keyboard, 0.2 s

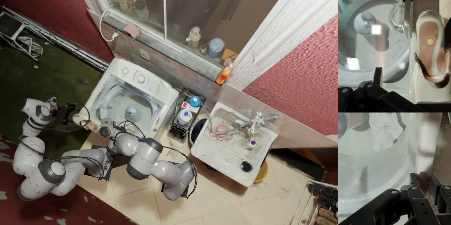R -463 1542 167, -19 97 16, -50 5 -86, 16. L -653 1356 235, 46 88 -5, -46 20 -87, 88. Camera 1899, 0 98 19, 100 0 0

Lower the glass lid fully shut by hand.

R> f10 i1 l1 x16 L> a2 f15 s5 k3
